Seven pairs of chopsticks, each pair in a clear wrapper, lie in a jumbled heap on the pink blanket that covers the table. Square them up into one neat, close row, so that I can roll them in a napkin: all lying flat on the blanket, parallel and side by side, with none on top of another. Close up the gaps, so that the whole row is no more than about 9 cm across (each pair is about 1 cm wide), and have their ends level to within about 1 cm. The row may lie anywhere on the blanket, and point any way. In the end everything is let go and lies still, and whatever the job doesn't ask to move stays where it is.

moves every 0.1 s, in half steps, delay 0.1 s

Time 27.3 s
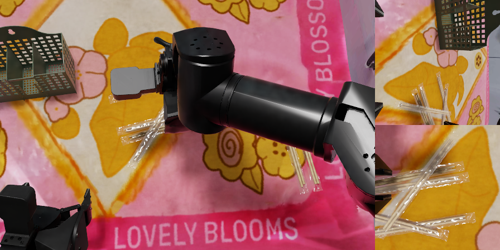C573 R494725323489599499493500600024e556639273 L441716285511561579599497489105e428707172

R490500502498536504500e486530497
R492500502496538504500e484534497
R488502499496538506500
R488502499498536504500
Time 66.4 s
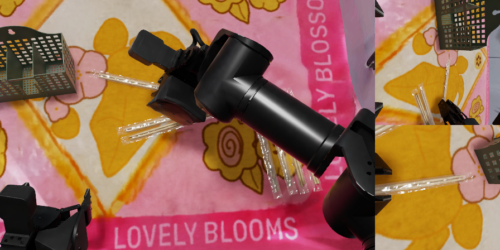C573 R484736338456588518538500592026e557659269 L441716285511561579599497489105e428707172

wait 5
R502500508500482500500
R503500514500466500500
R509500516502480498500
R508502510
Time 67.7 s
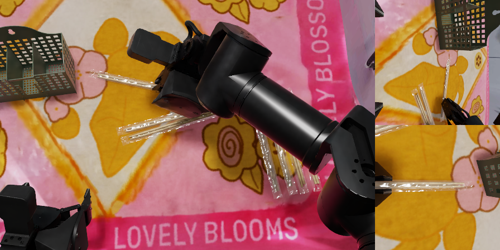C573 R483736340454588512524499597009e554657270 L441716285511561579599497489105e428707172

R502502500500500500491
R502502500500500500491
R502484500
R502466500
R502454504
R500452504
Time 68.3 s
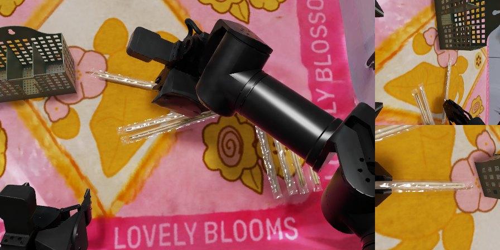C573 R484732340455589511523500597009e556656270 L441716285511561579599497489105e428707172

R500470502
R500488502
hold
hold
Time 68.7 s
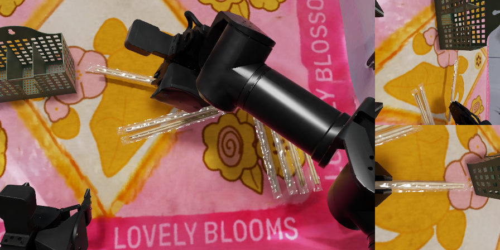C573 R483727340455588512523499597009e557653271 L441716285511561579599497489105e428707172

hold
R512500491498508502491
R523500481498516502491
R539500468500526500491
R544498458500532502491
R546498450498532504491
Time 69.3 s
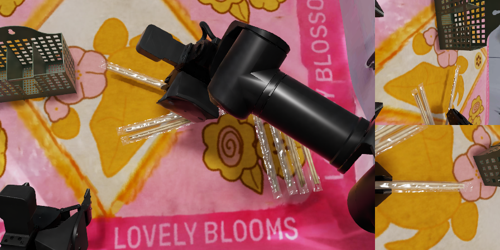C573 R490727336457588519538499592009e567656269 L441716285511561579599497489105e428707172

R548498450498532502491
R548498450498532502491
R546500450498534504491
R548502452498534504491
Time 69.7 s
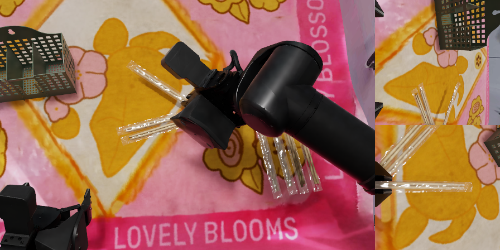C573 R501727327464589529560498580009e579665263 L441716285511561579599497489105e428707172

R548502450498534504491
R550502452498534504491
R552506450498534504491e550536446
R554506452498536502491e554526446
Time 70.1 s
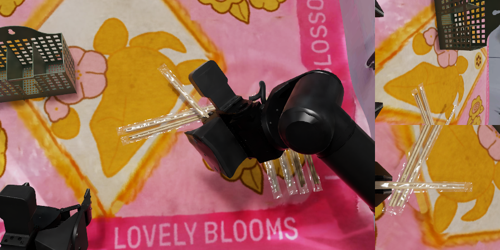C573 R511726317471588537578499562009e587677253 L441716285511561579599497489105e428707172

R556506450498534500491
R550506450498534502491
R552506450498536500491
R548512452498528500491
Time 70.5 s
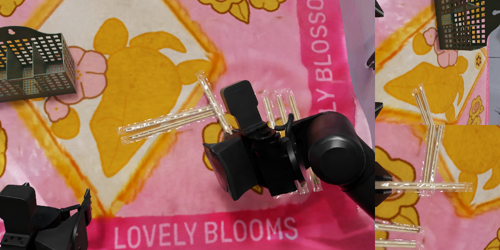C573 R521726310480588543591500542009e596681243 L441716285511561579599497489105e428707172

R538516460500520502491
R533516469500516500491
R527514475498512500491
R515508485500508500491
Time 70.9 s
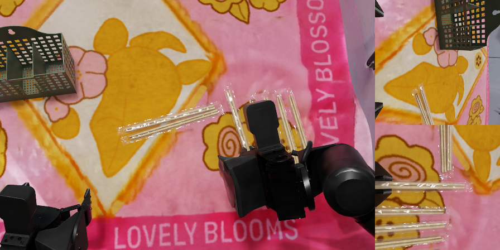C573 R530729301488588545597500526009e603684232 L441716285511561579599497489105e428707172

R513508489
R510510490500502500491e516490491
R512512493e516488493
R510510492500502500491
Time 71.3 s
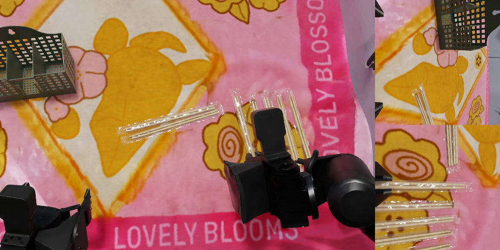C573 R532730299489588546597500523009e606683229 L441716285511561579599497489105e428707172

R508508492
R508510492500504500491
R508508494
R508506492
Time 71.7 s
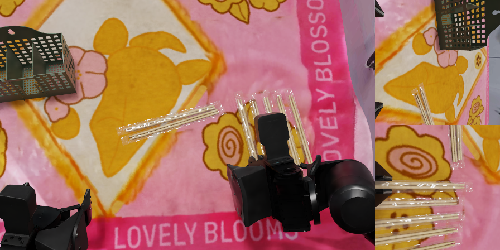C573 R534732298490588546598500521009e607682227 L441716285511561579599497489105e428707172

R504502496
R502500500
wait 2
R502508498
R502514496
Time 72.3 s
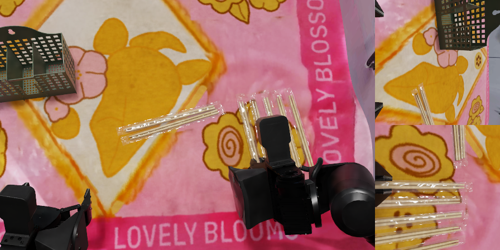C573 R535733297490588546598500521009e608682226 L441716285511561579599497489105e428707172

R502514494
R500512496
R500508498
R500506498
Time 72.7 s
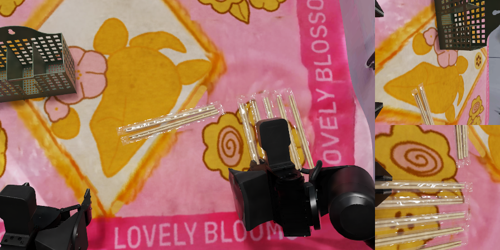C573 R535735297490588546598500521009e608683225 L441716285511561579599497489105e428707172

R500502500498500500514
R500502500498500500506
hold
hold
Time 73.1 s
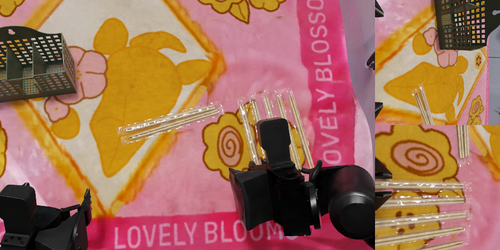C573 R535735296490588546598500521016e608683226 L441716285511561579599497489105e428707172

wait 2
R500486498
R500472498
R500456502
R502448504
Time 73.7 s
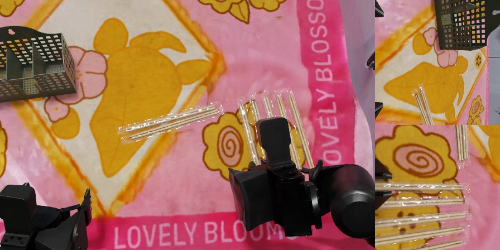C573 R535732296490589545598501521015e608682226 L441716285511561579599497489105e428707172

R502450506
R502456506
R502476504e510480510
R502490504e510484506
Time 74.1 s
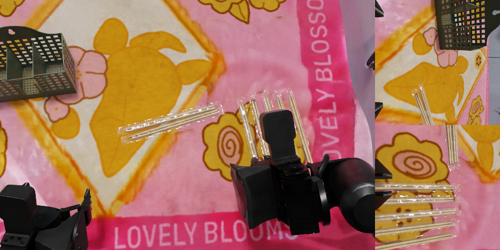C573 R535724296490589545598501521015e609680229 L441716285511561579599497489105e428707172

hold
hold
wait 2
R492500504500490500500
R484502509498482500500
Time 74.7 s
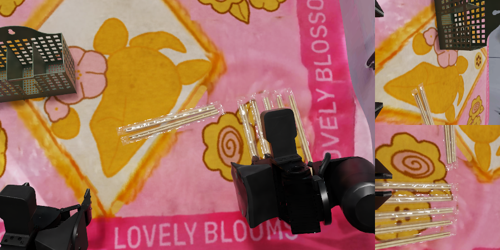C573 R535723296490588546598500521015e610678229 L441716285511561579599497489105e428707172

R475502519496474498500
R467500523494468498500
R465498526496464498504
R465498528496464496500
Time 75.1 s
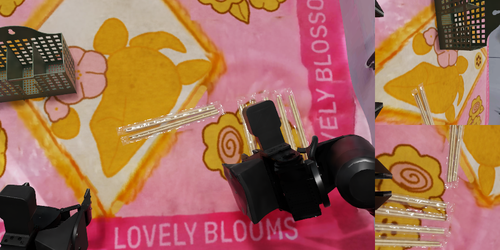C573 R529724299481590539591501542015e606676237 L441716285511561579599497489105e428707172

R467498527496464496505
R465498526496464496500
R467498529498466496505
R463498526498464496500e466460555
